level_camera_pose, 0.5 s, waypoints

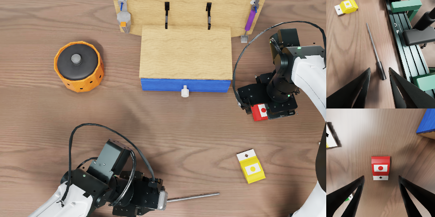R 264 855 331, 0 100 1, -19 -1 98, 70. L -44 869 86, 62 78 -10, -16 0 -99, 40. Camera 915, -2 94 35, 100 2 0
R566714333500600501481499598070 L489717271562578490484500401040

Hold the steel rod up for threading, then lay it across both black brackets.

R566714333500600500481499598070 L489718270562577488484498401040
